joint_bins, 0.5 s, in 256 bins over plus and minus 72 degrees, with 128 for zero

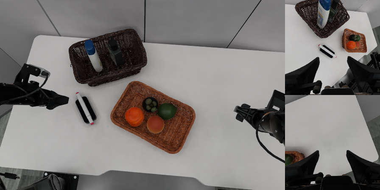R joints 1 75 -45 -14 47 33, 273 -328 170, 30 -13 -94, -37 -93 1, 83. L joints 31 87 -54 -39 69 62, 285 326 194, 29 -51 -81, -32 -85 42, 84. Camera 69 21 855, 35 3 -94, 9 -100 0

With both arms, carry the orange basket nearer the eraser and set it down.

128 128 128 128 128 129 214 128 128 128 128 128 128 216
